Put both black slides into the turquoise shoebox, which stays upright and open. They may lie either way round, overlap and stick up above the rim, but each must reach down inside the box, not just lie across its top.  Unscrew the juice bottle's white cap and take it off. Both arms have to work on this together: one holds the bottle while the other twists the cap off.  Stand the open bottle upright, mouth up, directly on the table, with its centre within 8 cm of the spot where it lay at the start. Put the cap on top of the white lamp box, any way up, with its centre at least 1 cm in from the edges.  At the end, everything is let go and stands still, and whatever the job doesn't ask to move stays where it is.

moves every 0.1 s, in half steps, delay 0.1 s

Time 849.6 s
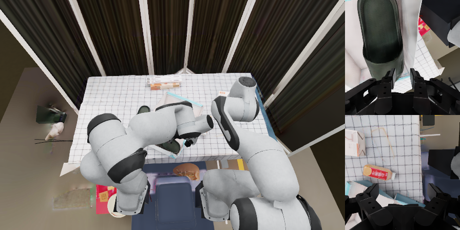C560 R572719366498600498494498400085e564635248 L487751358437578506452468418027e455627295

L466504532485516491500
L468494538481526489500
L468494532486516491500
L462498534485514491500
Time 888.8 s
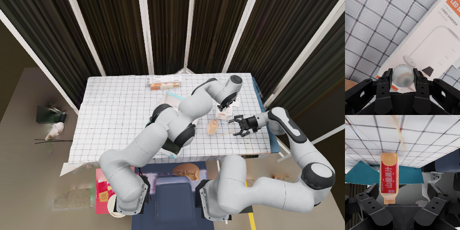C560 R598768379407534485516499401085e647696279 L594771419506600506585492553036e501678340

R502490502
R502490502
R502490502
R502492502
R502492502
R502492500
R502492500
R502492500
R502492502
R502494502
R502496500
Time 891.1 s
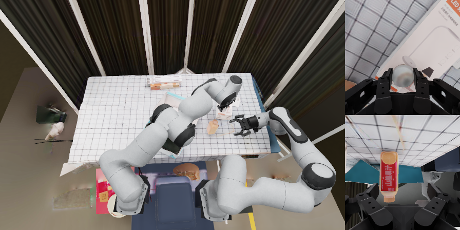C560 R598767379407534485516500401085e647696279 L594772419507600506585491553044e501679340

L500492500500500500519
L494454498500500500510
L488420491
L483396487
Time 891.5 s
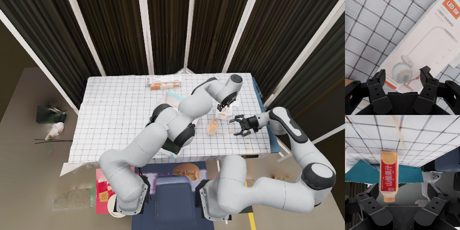C560 R598767379407534485516500401085e647696279 L594764419507600506584490553062e500675339

L483404487
L490456493
L494492496
L498510498
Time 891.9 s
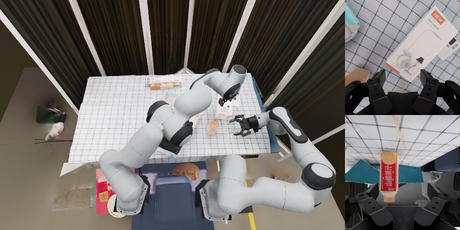C560 R598767379407534485516500401085e647696279 L592751417507600505584491553062e497668337

hold
L498494502
L496498500
hold
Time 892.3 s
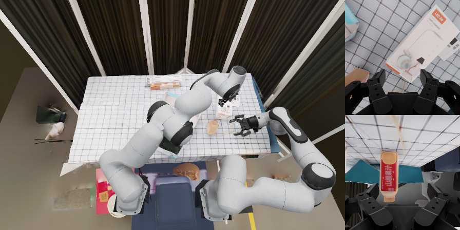C560 R598767379407534485516500401085e647696279 L592752417507600506584491553062e497668337

hold
hold
hold
hold
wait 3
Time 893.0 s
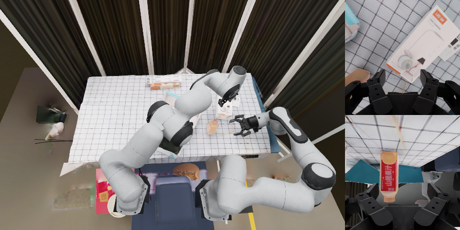C560 R598767379407534485516500401085e647696279 L592752417507600506584491553062e497668337

hold
hold
hold
hold
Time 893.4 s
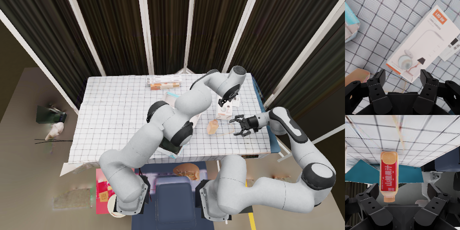C560 R598767379407534485516500401085e647696279 L592752417507600506584491553062e497668337

hold
hold
hold
hold
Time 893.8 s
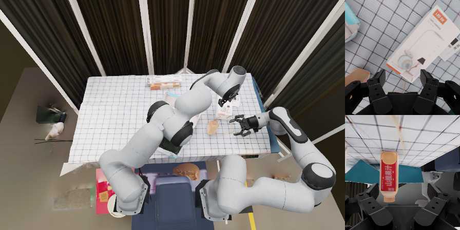C560 R598767379407534485516500401085e647696279 L592752417507600506584491553062e497668337

done
